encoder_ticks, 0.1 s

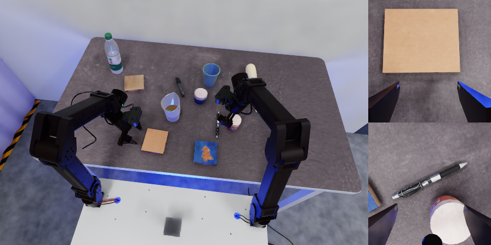R joints 16 108 88 -59 -9 -46, 377 -176 91, 12 20 -97, 88 -48 1, 80. L joints -8 94 58 -53 27 86, 262 192 52, -4 -46 -89, -100 7 1, 68. Camera -159 -29 879, 52 3 -85, 11 -99 3
2226,3277,3051,1377,1946,1528,80,1958,3115,2703,1448,2354,3023,68

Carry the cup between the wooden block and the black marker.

2251,3212,2936,1544,1892,1597,84,1958,3115,2703,1448,2354,3023,68
